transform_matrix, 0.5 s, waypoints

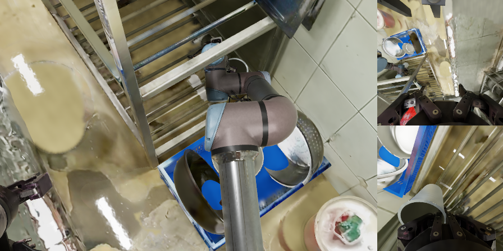R 857 -348 276, 27 -31 -91, 68 73 -5, 8. L 381 284 984, 49 2 -87, -3 100 0, 87. Camera 142 26 1682, 34 -11 -93, -30 -95 0
right matrix: -0.685 0.679 0.265 0.857 0.608 0.733 -0.306 -0.348 -0.402 -0.048 -0.914 0.276; gripper: 0.008
left matrix: -0.869 -0.030 0.494 0.381 -0.025 1.000 0.016 0.284 -0.494 0.001 -0.870 0.984; gripper: 0.087

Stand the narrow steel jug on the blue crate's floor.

right matrix: -0.684 0.679 0.267 0.858 0.608 0.733 -0.306 -0.348 -0.404 -0.047 -0.914 0.307; gripper: 0.000
